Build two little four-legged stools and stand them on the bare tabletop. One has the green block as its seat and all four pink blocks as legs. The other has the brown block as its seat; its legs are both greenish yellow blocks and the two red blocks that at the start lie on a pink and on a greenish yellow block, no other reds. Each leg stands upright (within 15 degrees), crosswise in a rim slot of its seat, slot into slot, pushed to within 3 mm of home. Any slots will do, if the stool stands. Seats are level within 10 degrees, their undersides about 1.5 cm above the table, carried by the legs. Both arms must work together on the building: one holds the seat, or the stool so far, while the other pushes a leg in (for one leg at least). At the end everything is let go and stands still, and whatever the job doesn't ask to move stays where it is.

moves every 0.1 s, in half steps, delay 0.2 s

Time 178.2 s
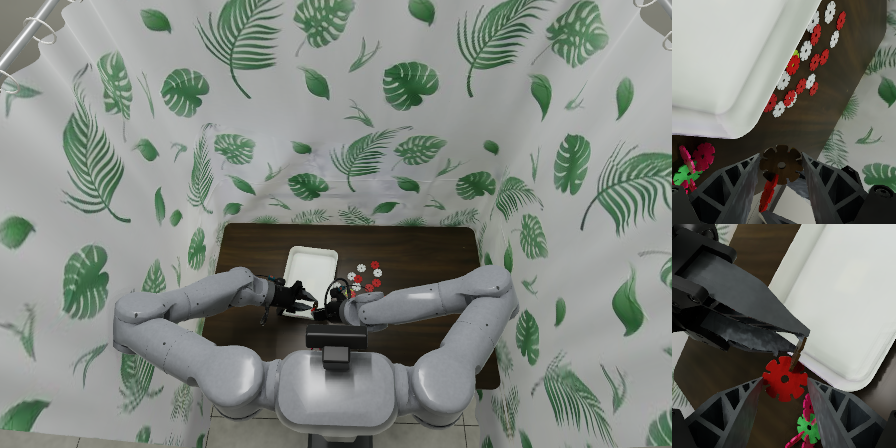C559 R479801352437574524577554535033e589718333 L479801357581559497555427540031e386711318

hold
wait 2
R506494497
R510486495
R532482479495504490500
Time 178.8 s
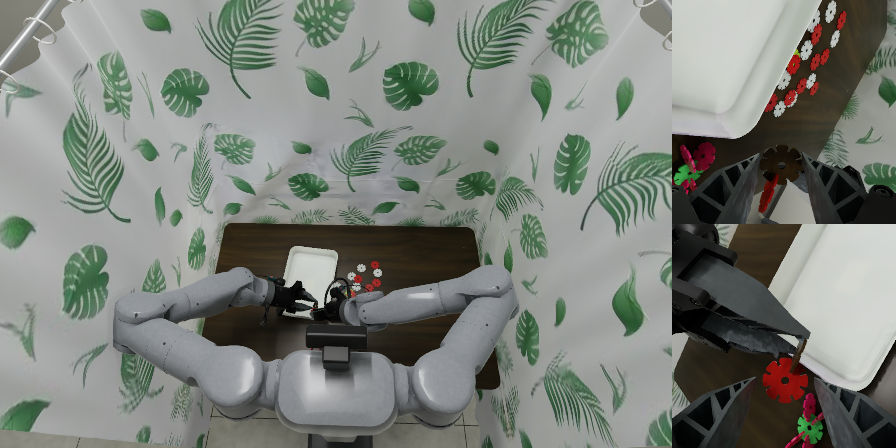C559 R479800352437574524577554535041e590717333 L479801357581559497555427540031e386711318

R553482467488506481500
R551480465488506483500
R556492497490506481500e524484480 L500500500522516498500
R564506519488506477500e519486484 L500500500544532498500
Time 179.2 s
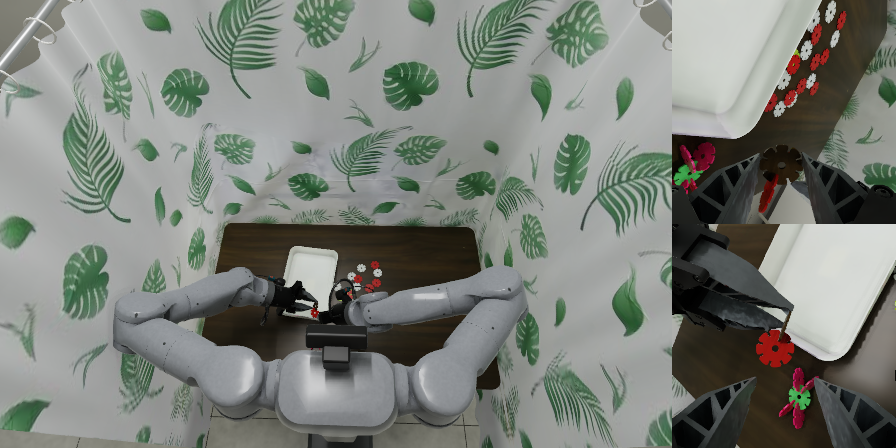C559 R486797347444580521582549530041e593714331 L479801357581559497555427540031e386711318

R549506528492508483500 L500500498534526499500
R532514541493508485500 L498500482512508499500
R525524554490508481500 L497500464
R521524560492506481500 L494502456
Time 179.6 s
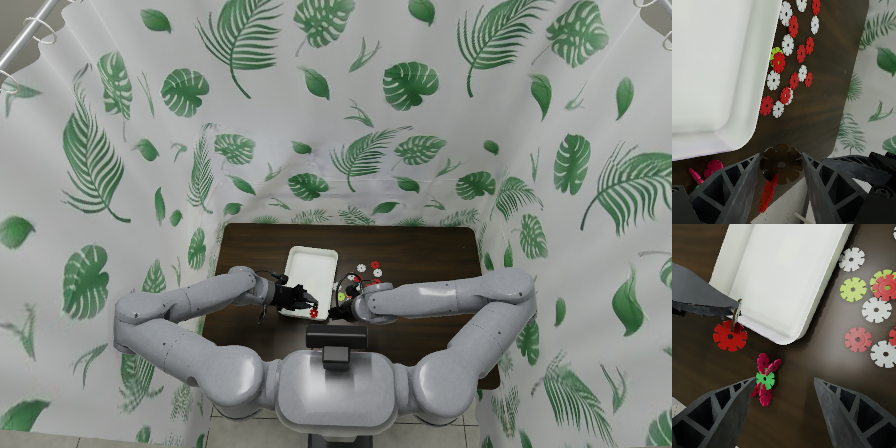C559 R497798349457589516589539523041e596711329 L479801356581559497559420514031e385712317

R519524559490504481500 L496502476518514500500
R521526562490506479500 L497502492538528499500
R519524559492506481500e464514525 L500500500538526497500e497510490
R517528555490506481500e460520526 L500502498538526499500e497510490
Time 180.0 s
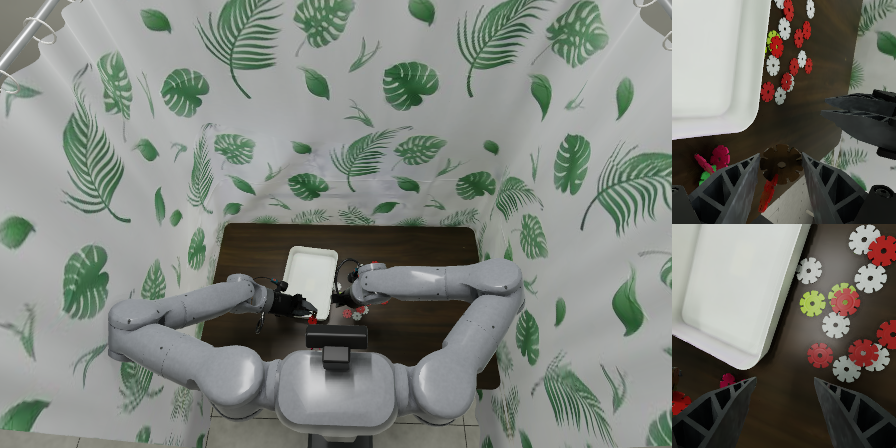C559 R502804360471595510595527515041e590710334 L479801351580559496559420500031e384711314

R518536549488506481500 L500500500538528499500
R516534547490504483500 L500498498534526497500
R508522525495502488500 L500498502520514498500
R503526510497502492500
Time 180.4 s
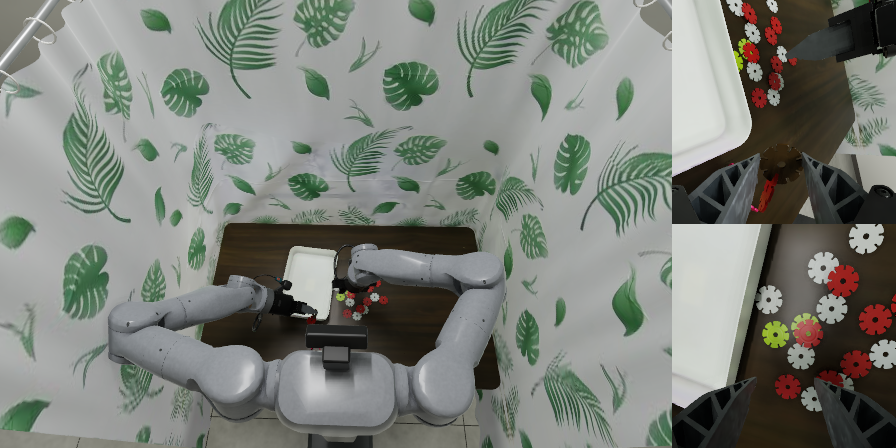C559 R507809372485599504598515510041e582712340 L479801350580559496555424465031e383712313

R502534504496502496500
R504536502496500496500
R504530502498500496500
R502524500e490524501
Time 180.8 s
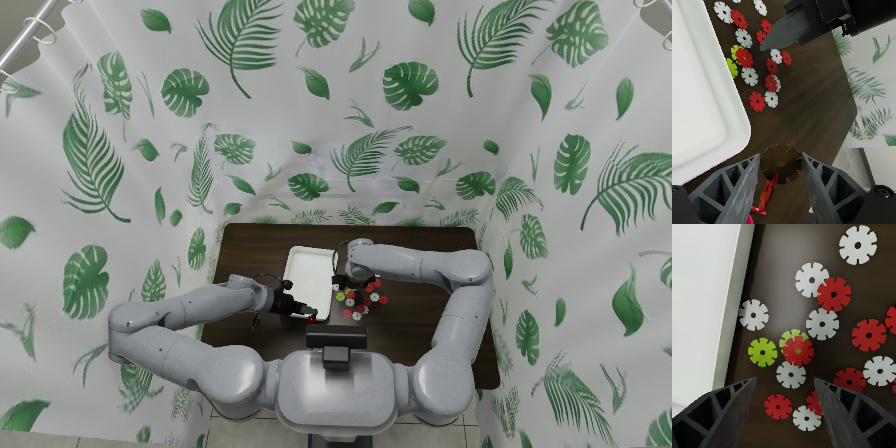C559 R508814376489599502599510508041e577714342 L479801351580559496553426459031e383712313

R502520500498500496500e494522499
R502518498
R500516500
R500516500498500498500
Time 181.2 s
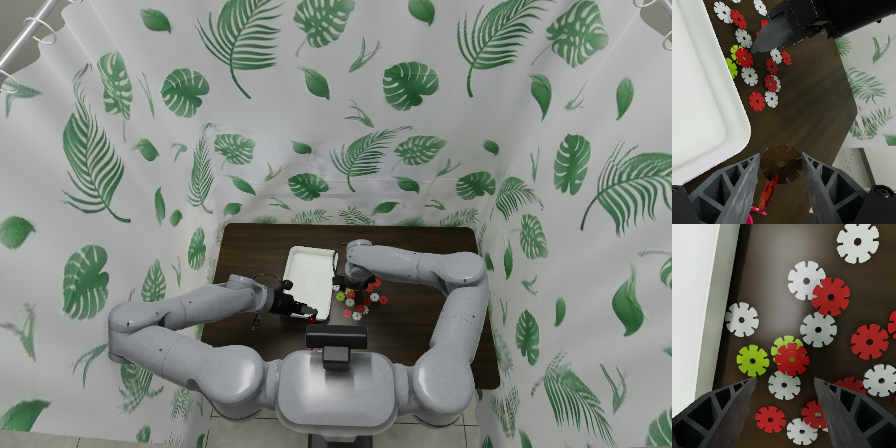C559 R508818376492600501599508507041e575717342 L479801350580559496553426459031e383712313

R502516500
R500512496
R502508496
R500504496
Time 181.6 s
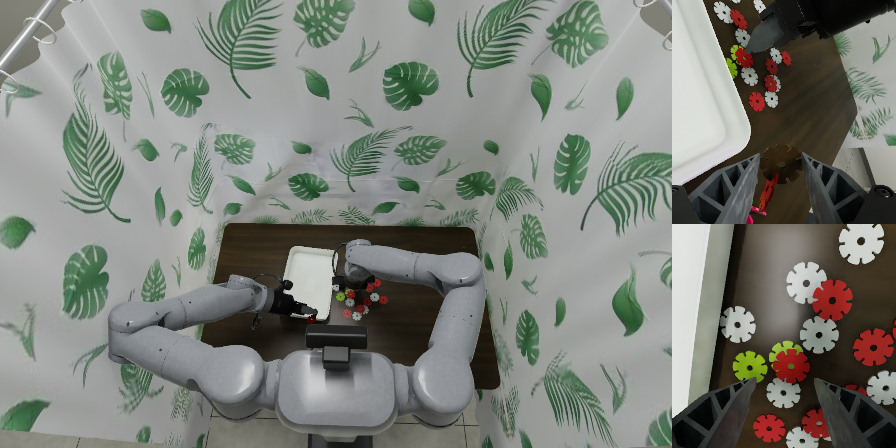C559 R508820377492600500599508507041e574719342 L479801350580559496553426459031e383712313

R502504496
R502504496
R502504496
R500504498
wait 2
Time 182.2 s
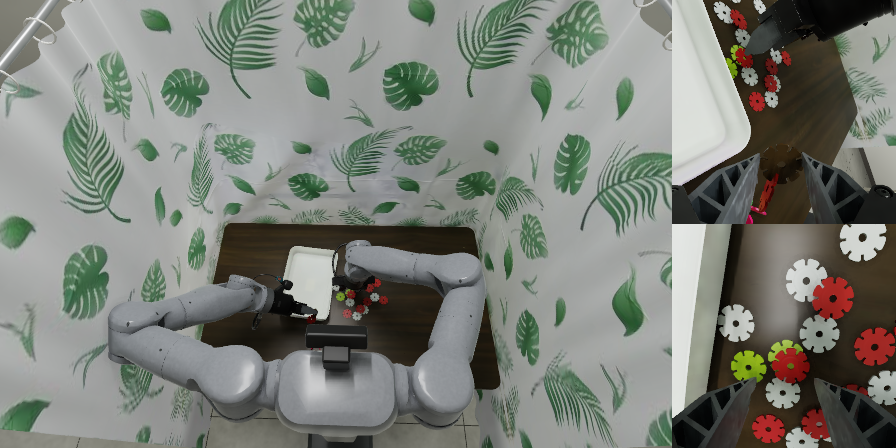C559 R508821377492600500599508507041e574719342 L479801350580559497553426459031e383712313

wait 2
R504512500
R506520499500502500500
R506522495
R502518498
R502514498
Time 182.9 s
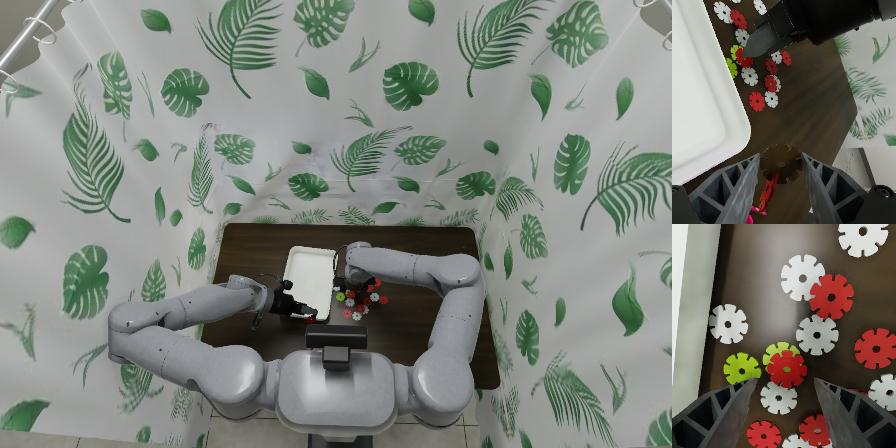C559 R509824377493600500600507507041e573720342 L479801350580559497553426459031e383712313

R500512500
R500512500
R498510498
R498508498
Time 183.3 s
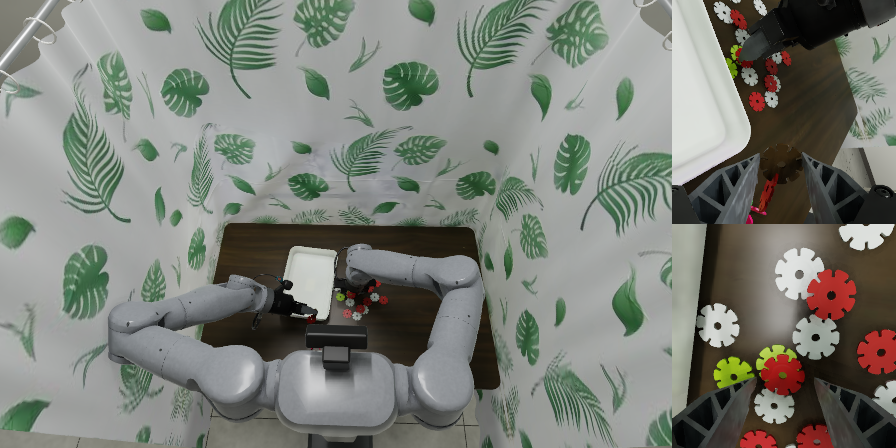C559 R510827377493600500600507506041e573722342 L479801350580559497553426459031e383712313

R498506500
R500506500
R500504500500502500483
R500504500500502500483
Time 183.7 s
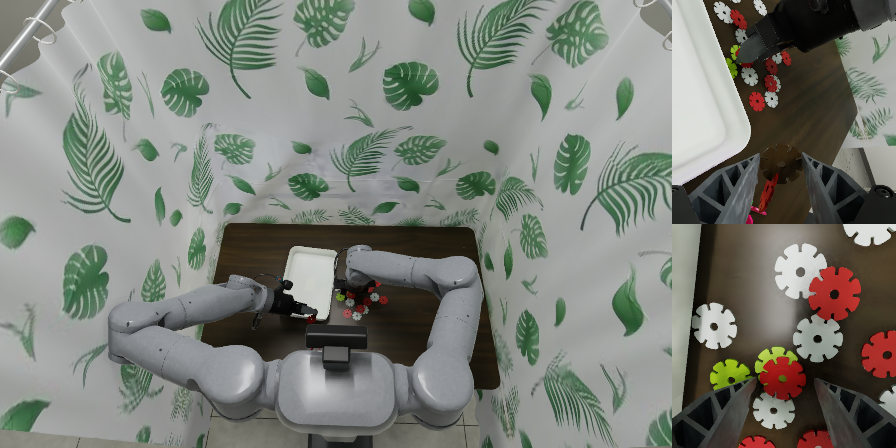C559 R509828376493600500600507506041e572723342 L479801350580559497553426459031e383712313

R500500498500500500491
R500498498500500500494
R500500498500500500494
R502500498500500500494
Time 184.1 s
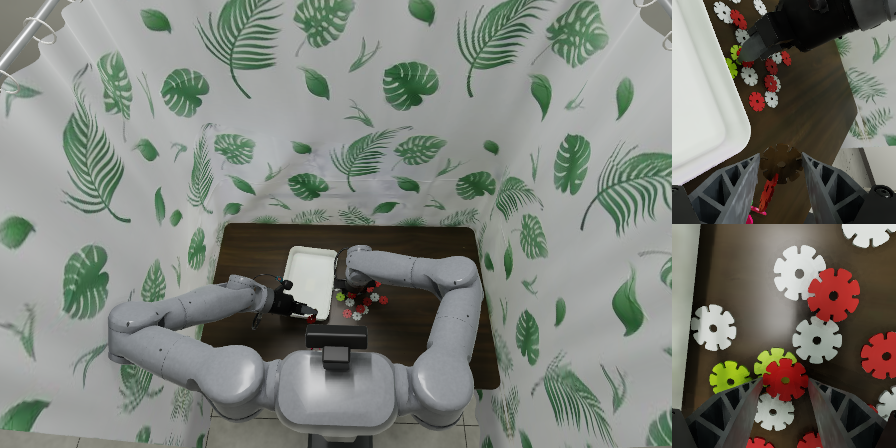C559 R509828377493600500600507506031e572723342 L479801350580559497553426459031e383712313

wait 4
R502488500
R502478500
R496436500505496510504
R492400497506492520490
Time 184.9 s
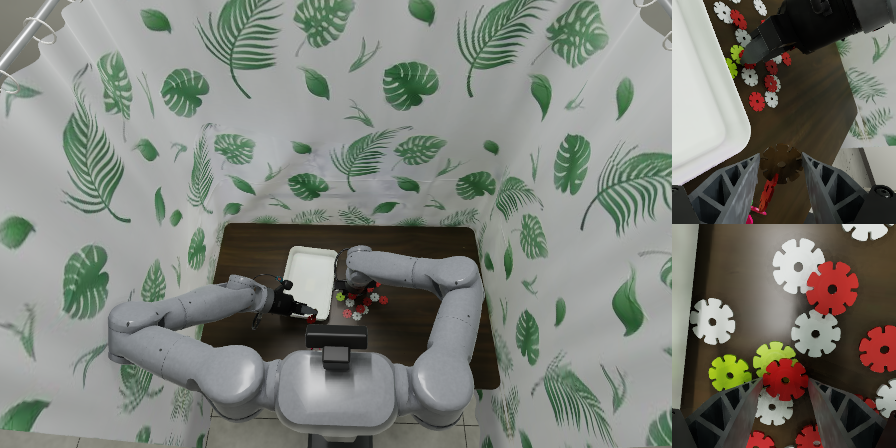C559 R510827376493600500600507506031e574722341 L479801350580559497553426459031e383712313

R477402472508488527504
R465420447509486531500e572490456
R464448433506488528490e558508457
R466468437504492524504
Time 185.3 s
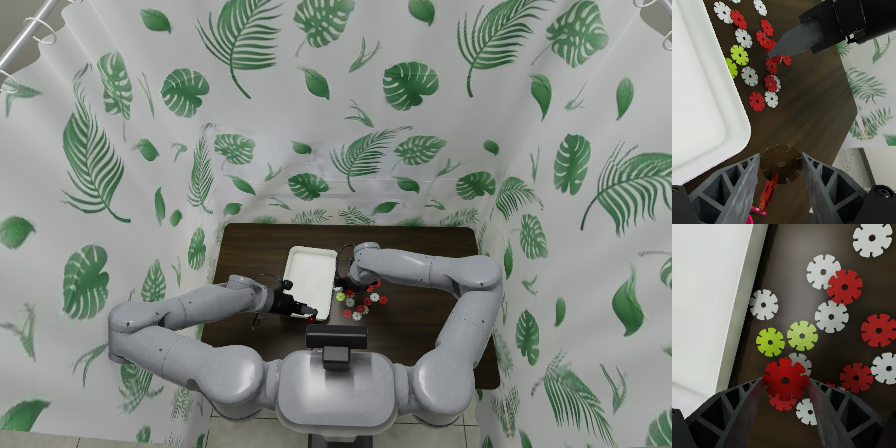C559 R506811371479598503597521514031e584715338 L479801350580559497553426459031e383712313

R466476437504490520500
R481484462501494512500
R479484462501494514490
R470478452504492518490
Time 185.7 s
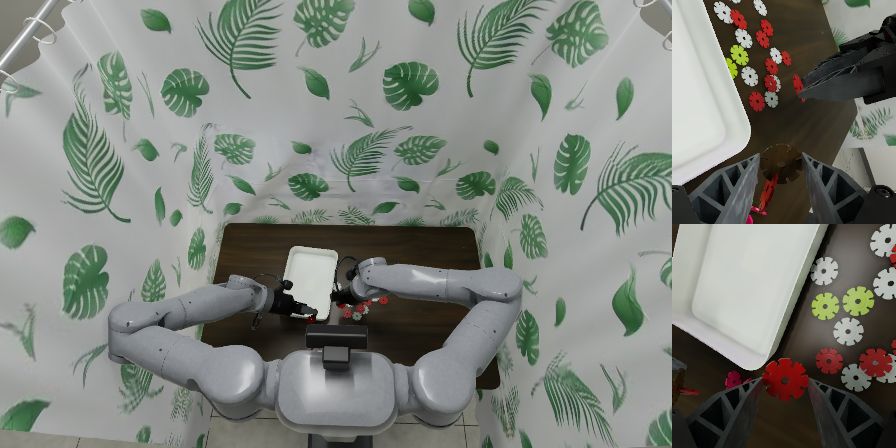C559 R499804359463593505591535522031e592716331 L479801350580559497553426459031e383712313

R464474437504490520504
R481484462503494514500e516516479
R478488460501494514500e514520479
R466482453504492518500
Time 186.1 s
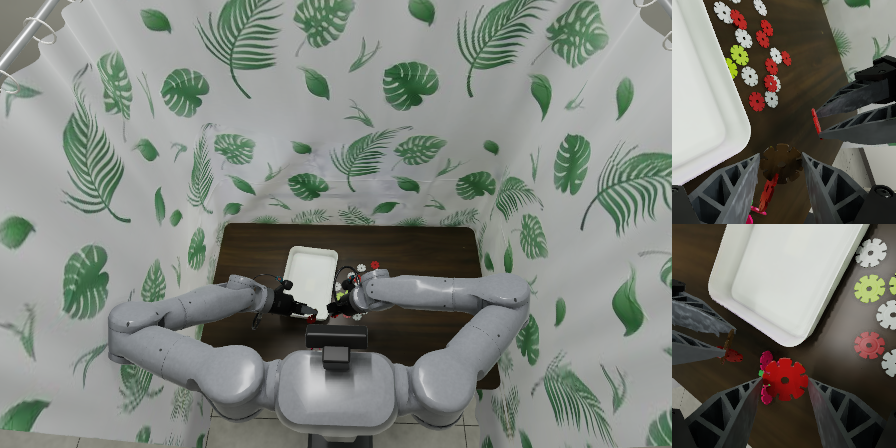C559 R493800350453588505585544529031e596718327 L479801350580559497553426459031e383712313

R463480445502490518500
R477488462501494512500
R477504486501496508500
R470512501501498506500
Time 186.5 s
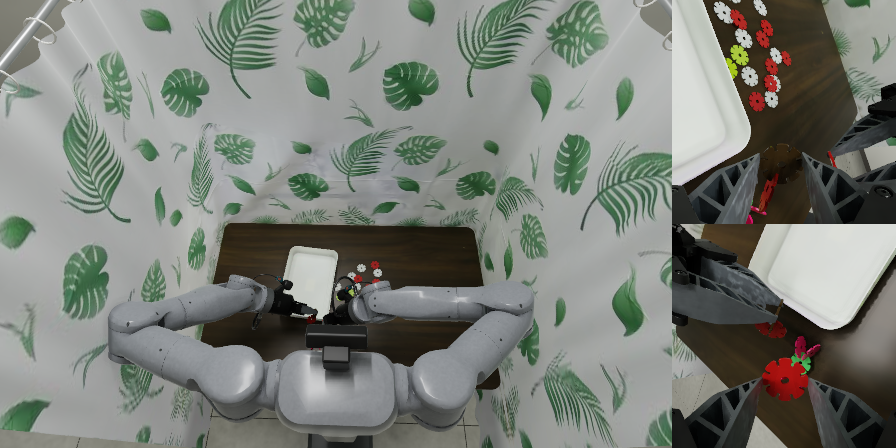C559 R487796341443582504578553534031e598721324 L479801350580559497553426459031e383712313

R470514507
R474512504500498504500
R478508504e488520503
R484508503e490520503
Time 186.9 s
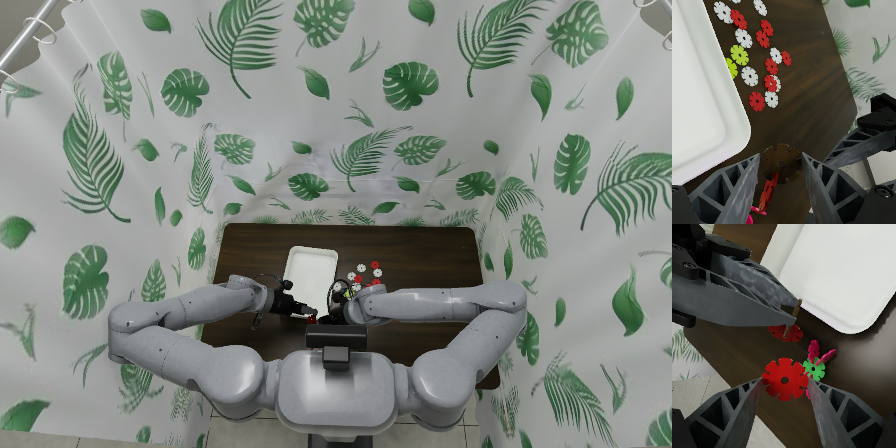C559 R483798341440580504576555535031e595723326 L479801350580559497553426459031e383712313

R484506501500498502500
R484506503
R484504503500498502500
R486504503
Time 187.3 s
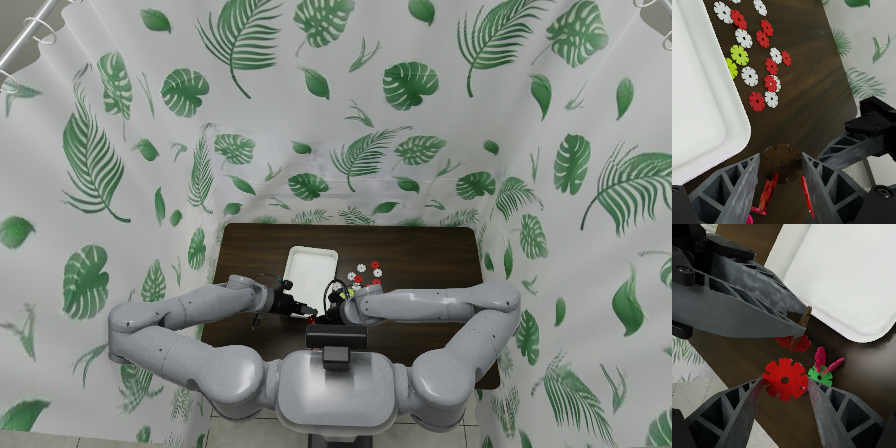C559 R480800342439579504575556536031e593726327 L479801350580559497553426459031e383712313

R492502503
R494498503
R496498502
hold
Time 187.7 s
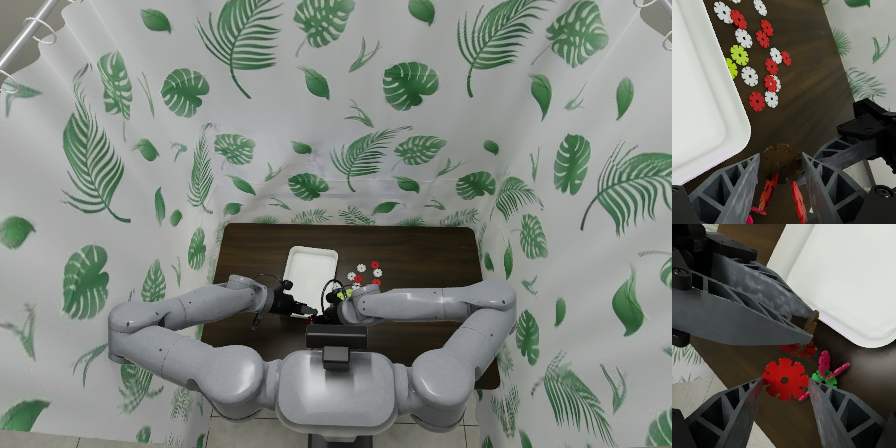C559 R478801342439579503574556537031e592727328 L479801350580559497553426459031e383712313

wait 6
R500500500500500502500
R500502502498502502500
R502504504
R502502504
R500500504
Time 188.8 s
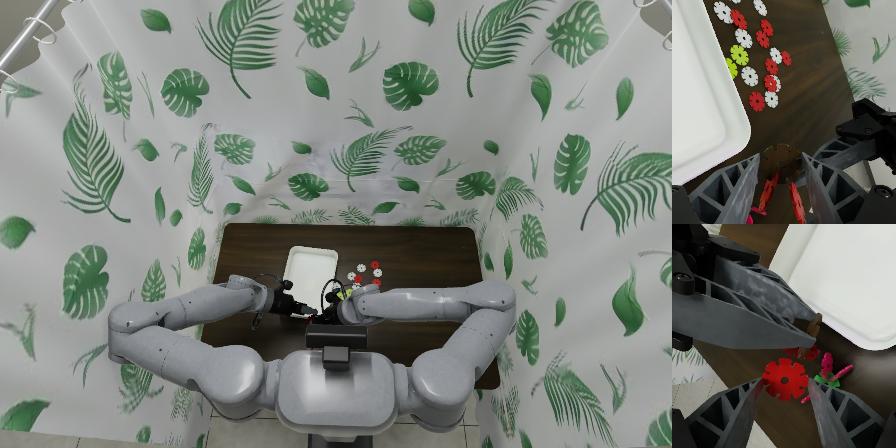C559 R477801342438578503574557536031e592727328 L479801350580559497553426459031e383712313

R500500504
R501498506
R501498508
R501498512
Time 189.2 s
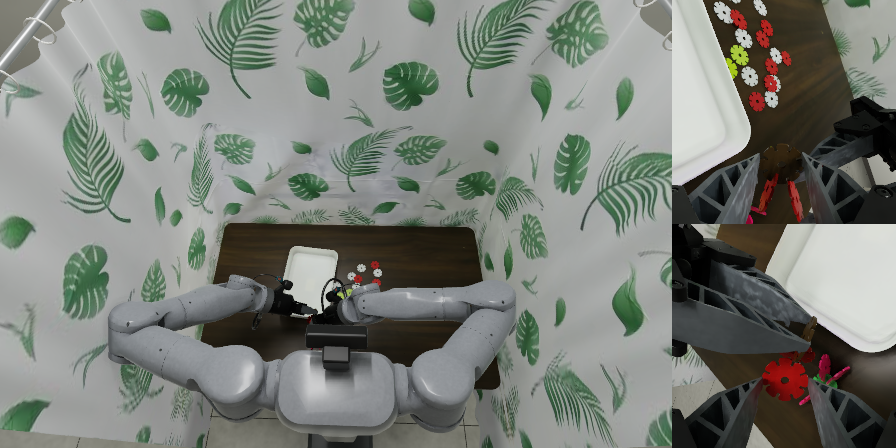C559 R478801343438578503574557536031e592727328 L479801350580559497553426459031e383712313

R499498512
R499498516502500502490
R499498516502500502504
R501496514
